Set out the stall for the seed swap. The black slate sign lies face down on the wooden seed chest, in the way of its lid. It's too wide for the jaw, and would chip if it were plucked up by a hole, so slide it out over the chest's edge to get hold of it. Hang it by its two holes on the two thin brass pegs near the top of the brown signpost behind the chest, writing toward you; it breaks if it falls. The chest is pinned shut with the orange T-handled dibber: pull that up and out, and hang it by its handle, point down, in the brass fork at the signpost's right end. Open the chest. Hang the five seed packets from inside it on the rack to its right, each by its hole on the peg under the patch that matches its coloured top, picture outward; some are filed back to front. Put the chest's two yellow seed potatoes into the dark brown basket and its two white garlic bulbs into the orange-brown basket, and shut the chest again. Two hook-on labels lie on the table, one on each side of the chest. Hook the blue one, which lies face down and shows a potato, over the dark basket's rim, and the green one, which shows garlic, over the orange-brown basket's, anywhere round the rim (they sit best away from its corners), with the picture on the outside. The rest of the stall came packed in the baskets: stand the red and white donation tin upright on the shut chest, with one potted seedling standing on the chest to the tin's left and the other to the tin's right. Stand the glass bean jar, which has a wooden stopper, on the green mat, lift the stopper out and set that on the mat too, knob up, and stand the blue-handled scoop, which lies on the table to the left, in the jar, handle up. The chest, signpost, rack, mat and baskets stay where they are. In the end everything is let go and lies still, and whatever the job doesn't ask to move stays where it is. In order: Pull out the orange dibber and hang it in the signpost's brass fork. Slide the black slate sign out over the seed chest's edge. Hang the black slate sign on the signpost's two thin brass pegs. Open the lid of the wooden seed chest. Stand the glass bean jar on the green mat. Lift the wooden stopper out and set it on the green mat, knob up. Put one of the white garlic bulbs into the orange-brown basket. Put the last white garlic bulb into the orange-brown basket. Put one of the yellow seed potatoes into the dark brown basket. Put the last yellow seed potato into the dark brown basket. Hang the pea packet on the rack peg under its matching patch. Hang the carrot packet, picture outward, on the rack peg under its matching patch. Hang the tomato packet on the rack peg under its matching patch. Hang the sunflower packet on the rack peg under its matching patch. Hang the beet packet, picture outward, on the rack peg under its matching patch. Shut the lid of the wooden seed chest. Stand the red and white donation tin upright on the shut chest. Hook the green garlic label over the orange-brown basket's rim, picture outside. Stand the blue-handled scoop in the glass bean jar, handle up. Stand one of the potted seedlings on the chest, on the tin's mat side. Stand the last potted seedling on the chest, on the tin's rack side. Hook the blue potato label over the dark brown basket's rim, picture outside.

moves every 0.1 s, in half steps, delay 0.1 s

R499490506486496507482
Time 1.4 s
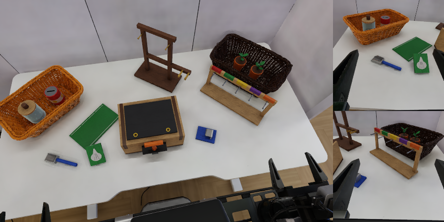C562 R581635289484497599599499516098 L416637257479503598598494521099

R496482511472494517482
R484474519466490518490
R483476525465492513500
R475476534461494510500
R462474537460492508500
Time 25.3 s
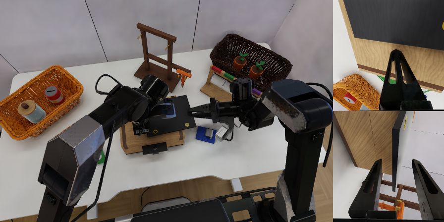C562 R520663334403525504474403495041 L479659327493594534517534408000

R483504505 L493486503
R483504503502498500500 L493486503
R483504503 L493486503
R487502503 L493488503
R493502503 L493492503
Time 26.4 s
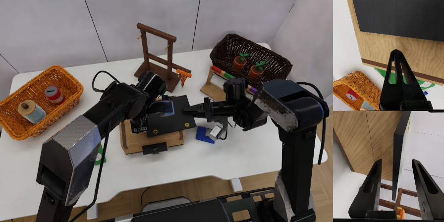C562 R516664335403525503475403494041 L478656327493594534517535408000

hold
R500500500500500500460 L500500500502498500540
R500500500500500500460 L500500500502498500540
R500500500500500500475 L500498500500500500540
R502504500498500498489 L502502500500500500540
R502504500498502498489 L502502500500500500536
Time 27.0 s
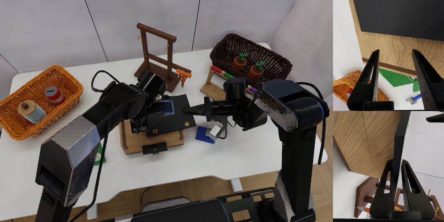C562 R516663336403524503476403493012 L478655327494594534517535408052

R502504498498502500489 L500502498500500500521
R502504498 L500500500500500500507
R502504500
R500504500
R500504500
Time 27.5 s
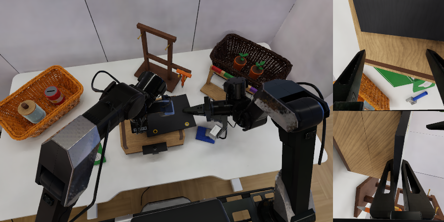C562 R516663336403524503476403493012 L478655327494594534517535408080

R500504500 L494490511503500486500
R502504500 L485480522508500471500
R498480500 L472470529511496464500
R494458499 L466468528511494464500
R492432498502502498490 L470474527510496463500
R490418498 L470476527510496463500
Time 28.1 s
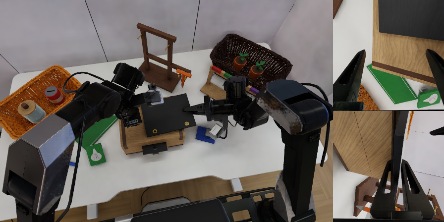C562 R515660335403526504474404495010 L476650333519589541527535410080

R488426510491506506491 L470476529509496465500
R486438520478510510494 L470474529509496465500
R483458523475510513495 L472474529509496465500
R480466527476512516495 L470474529509496465500
R481474525476512516495 L472476529510496463500
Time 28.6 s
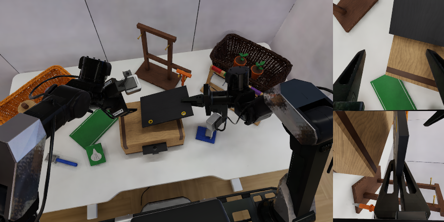C562 R513650339404525510478404518006 L471644340546575548539531413080

R479480522474510515495 L470476529510496463500
R479478522474510515495 L470478527509496465500
R479476524477512514495 L470476527509496465500
R479474524477510514495 L472476527509498465500
R477472522474510515495 L472478529509496465500
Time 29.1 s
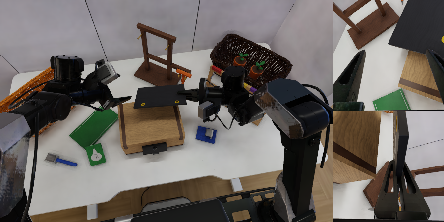C562 R509650347404520519491413549006 L466637346567551554550523416080

R479472524474512515495 L471480531509496465500
R477474522477510514495 L472486527507498465500
R477472524477510514495 L470484529509498465500
R477472524474510515495 L470482529509496465500
R477472524474510515495 L472484529509496465500
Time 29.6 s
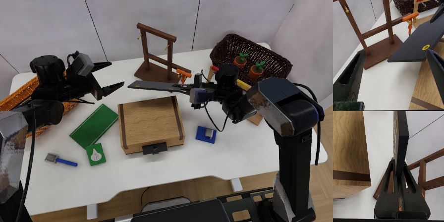C562 R505649354406519528508432573006 L461629353578522558557512419080

R477472522475510513495 L474484527509498465500
R477472522475510513495 L474486527509498465500
R477472522474512515495 L474484529511498466500
R477470524474512515495 L482496517506498481500
R475470521475510513495 L491508506
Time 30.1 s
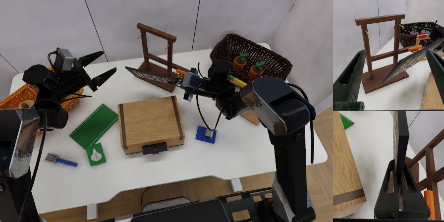C562 R502650361409521537526459587006 L456624360580493560560498420080

R475468523474510515495
R475468523474510515495 L498496502
R477468524474510515495 L496496501
R477468524474510515495 L496498501
R487468526485506511495
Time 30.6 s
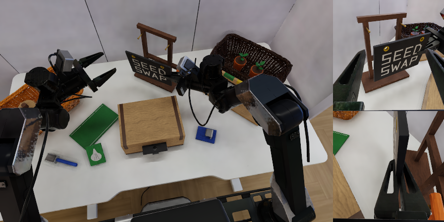C562 R498650368414525544542489590006 L455625360579492560560498420080

R493468525496500507495
R500468522500498508495
R500468520500498508495
R501470516501498506495
R499468514503498507495
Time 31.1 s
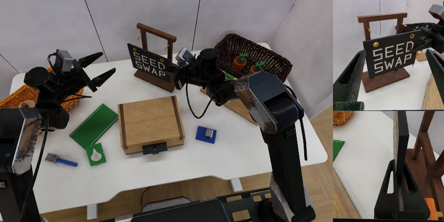C562 R498650374415528546547499588006 L455625360579492561561498420080

R500466512503496507495
R500468512503496507495
R498468510503496507495
R495468503505496507495
R494468499507496507495
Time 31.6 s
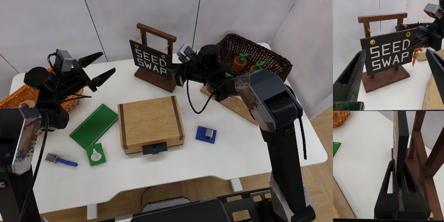C562 R499650377416529546549501587006 L455625360579492561561498420080

R494468499507494507495
R495470497507494506495
R495472497505494505495
R496474499505498505495
R498478500505498503495
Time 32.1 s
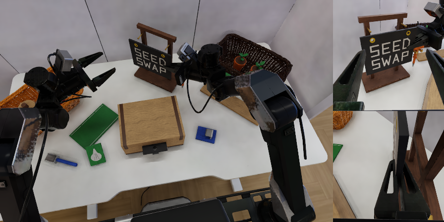C562 R498648377415527545547501588006 L455625360579492561561498420080

R498488500
R498496500
hold
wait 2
R505498507
R509494514
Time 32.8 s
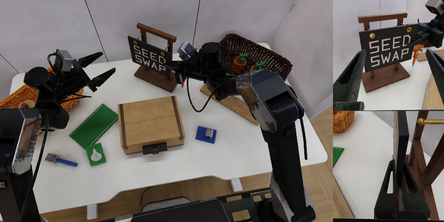C562 R498646377414525545547501589006 L455625360579492561561498420080

R512496519
R511502518
R507506516
R509506518
R512506519
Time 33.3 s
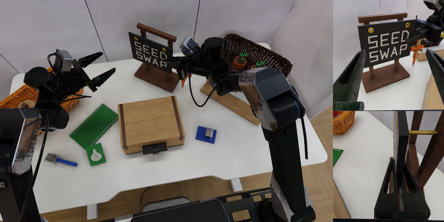C562 R499643380413524544545500589006 L455625360579492561561498420080

R516506522
R514506519
R513510517
R512512513
R510512510
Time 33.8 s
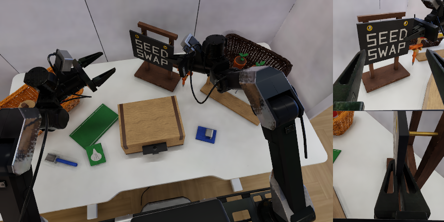C562 R500643382413523543544499590006 L455625360579492561561498420080

R510512510
R510512510
R510512510
R510510510
R508508510
R505504505
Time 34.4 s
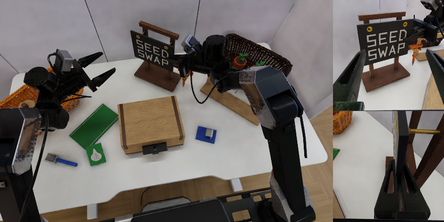C562 R501644382413524544545500589006 L455625360579492561561498420080

R504504503
R502504500
hold
R499502496
R494502489
R491500482
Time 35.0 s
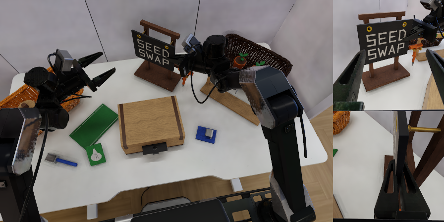C562 R501645383414524545546500589006 L455625360579492561561498420080

R488500479
R486496479
R486492479
R489492483
R489488483502498500495
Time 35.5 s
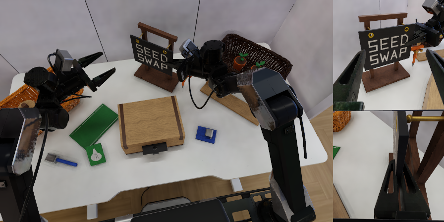C562 R500647379415526545547501588006 L455625360579492561561498420080

R489488482
R488486481
R489488485
R489488492502494500495
R491486494502494500495
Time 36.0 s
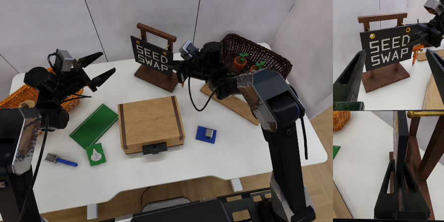C562 R500647378416527546548501587006 L455625360579492561561498420080

R491488496502494502495
R491486496504494503495
R493488494504496501495
R491490494
R491490494
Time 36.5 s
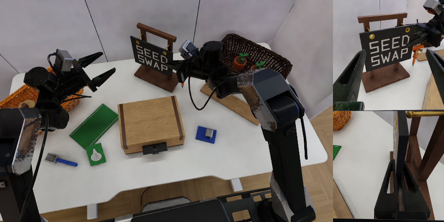C562 R500647379415527546548502588006 L455625360579492561561498420080

R491488494
R491488494
R491490492
R495492495
R497494495
R498498498
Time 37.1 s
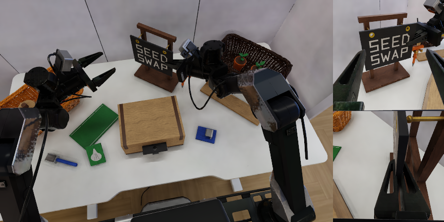C562 R500646379415527546548501588006 L455625360579492561561498420080

hold
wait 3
R498498500
R498498500500498502495
R498496500
R499496504
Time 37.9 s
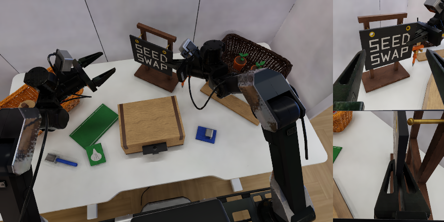C562 R500646378415526545547501588006 L455625360579492561561498420080

R499498504
hold
hold
R502504502
R502504502
hold
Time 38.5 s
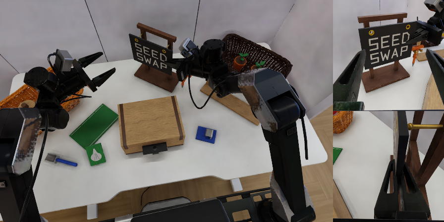C562 R499645379414525545547500588006 L455625360579492561561498420080

R500504502
R502504502
R502502502
R502502502
hold
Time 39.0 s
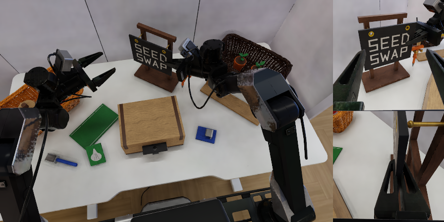C562 R499645379414526545546501589006 L455625360579492561561498420080

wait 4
R502500502
R504498503
R505498503
R505500503
R504498503
R504498503
R501500504
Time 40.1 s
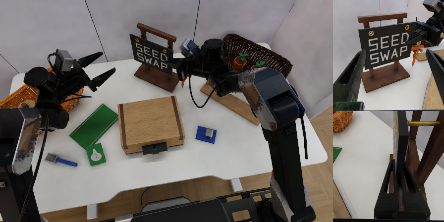C562 R500645379414525545546501589006 L455625360579492561561498420080

R503500505
R503500505
R505502507
R505500507
R505500507
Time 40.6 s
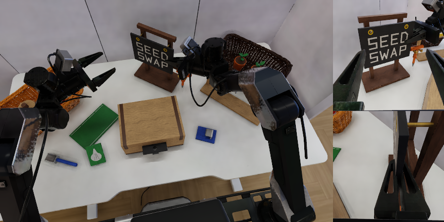C562 R500645381414525545546501589006 L455625360579492561561498420080

R503500505
hold
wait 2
R502502502
R503502507
R504502509
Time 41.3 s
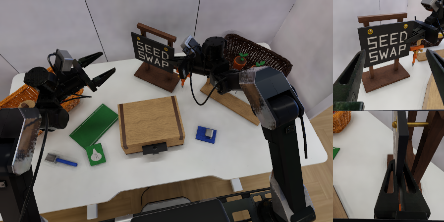C562 R501645381414525544546501589006 L455625360579492561561498420080

R506502509
R503502507
R501500504
hold
hold
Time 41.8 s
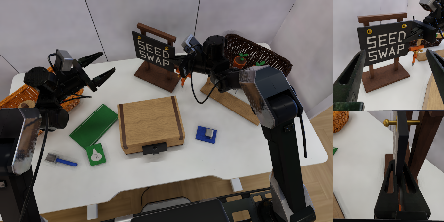C562 R502646383414526545546501589006 L455625360579492561561498420080

hold
R500500500502500500514 L510506471498490502466
R500500500502500500510 L519512445493480505466
R500502498500500500507 L528512432489482504479
R500504498 L535512430489484502500
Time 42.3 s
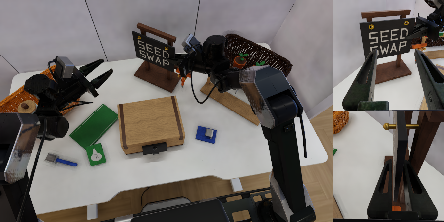C562 R502645383414524545546500589015 L456626355573495569568497427049

L531518429489480504500
L533522427489480504500
R523496486 L535520428489480504500
R546488475 L535526428489480504500
R559482473 L537526430489482504500
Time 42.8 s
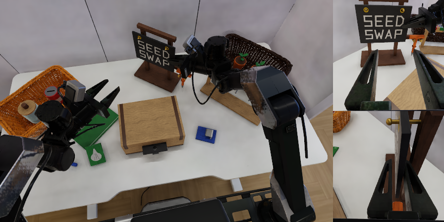C562 R504645381414525544546501589015 L461630340556503583583494444047

R555482460 L536528432489482504500
R546490444 L536530432489482504500
R541496439 L538532434489484504500
R532498435498502498500 L539534441489484504500
R528500430 L538536442489484504500
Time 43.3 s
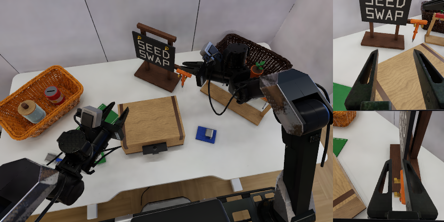C562 R515642370414525545546501589015 L467636325538512592593493463047

R525500426 L540536445489486504500
R516502452498502498500 L528524461493494503500
R516504452 L530528465493492503500
R520502441 L528542461491482504500
R523504425498502498500 L543552452489486506500
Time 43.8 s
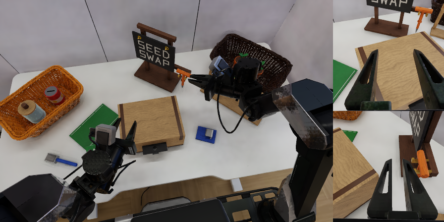C562 R521642356415526545547501588015 L472642316523518596597492478047

R514502452 L531538466491494504500
R514500452498502498500 L533540470493492505500
R520500441 L533550470493482505500
R524504423498500498500 L547564461489486506500
R514500450 L534542474493492505500
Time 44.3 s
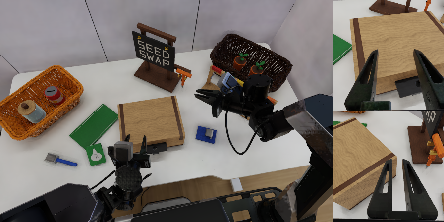C562 R525643342416528546548501588015 L479654308508526596600494494047

R514502452498502498500 L531536478495492505500
R520500441 L531544476493486505500
R524502423 L541554470491488506500
R516500450500502498500 L529534479495494505500
R515502454 L524526484495496503500
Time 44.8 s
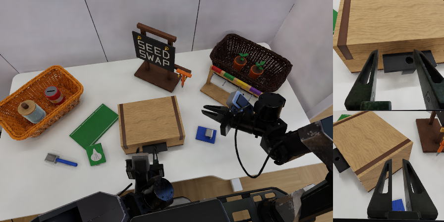C562 R530643327416529546549501587015 L485664302495531595600497506047

R516502450498502498500 L519526486496492501500
R517502444 L522526484497494504500
R513500454 L519522486497496504500
R511502464 L515518489497496504500
R506502481 L509510494
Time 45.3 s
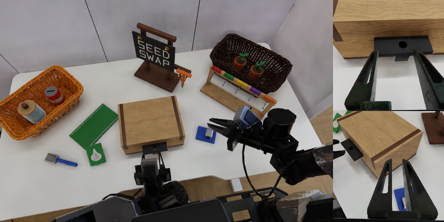C562 R533643317417530547549500587015 L489669299489534593599498513047

R503500495 L510512492498498502500
L510514490
L515516489497498504500
L512516490
L512514490498498502500
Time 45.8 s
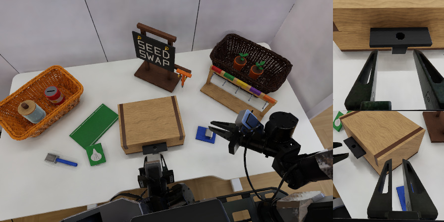C562 R534643315417531547549500587015 L490672298486535592599499516047

L510512490498496502500
L510512490
L509508494
L505504495
L503502496
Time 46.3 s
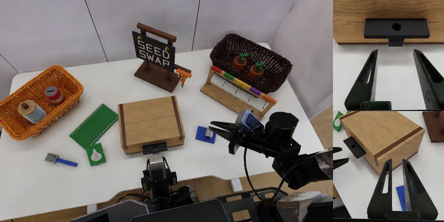C562 R534643315417531547549500587015 L492675297483537592598500518047

L503502496
L503500496
L503502496
hold
hold
hold
